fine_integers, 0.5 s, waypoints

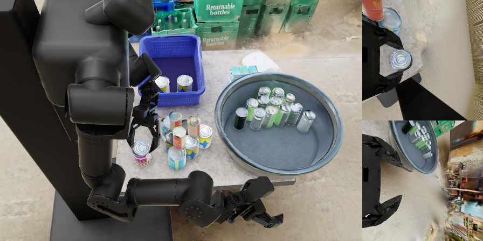R 488 -321 206, 79 23 -57, 28 -96 -1, 95. L 47 -16 84, -26 -58 -77, -91 41 0, 72. Camera 136 -694 1222, 6 58 -81, 99 -11 0
48795,-32120,20619,-26402,-3625,-13812,9460,4715,-1566,8358,13651,-21131,4920,7200

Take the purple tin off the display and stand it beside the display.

48795,-32120,20619,-26402,-3625,-13812,9460,4488,-1838,6326,13621,-21073,4953,8614
